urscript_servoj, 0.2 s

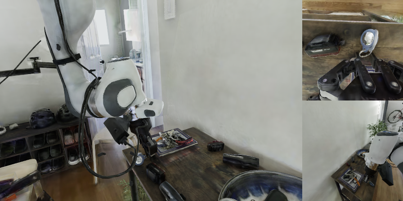R joints 14 27 -5 -139 -26 179 34, 506 112 21, 20 -1 -98, -1 100 -1, 28. Camera 296 -387 404, 39 86 -32, 90 -44 -7
servoj([0.2490, 0.4785, -0.0893, -2.4308, -0.4460, 3.1301, 0.5988])
rq_move(175)

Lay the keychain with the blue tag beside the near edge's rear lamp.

servoj([0.2509, 0.4729, -0.0911, -2.4383, -0.4442, 3.1373, 0.5998])
rq_move(254)
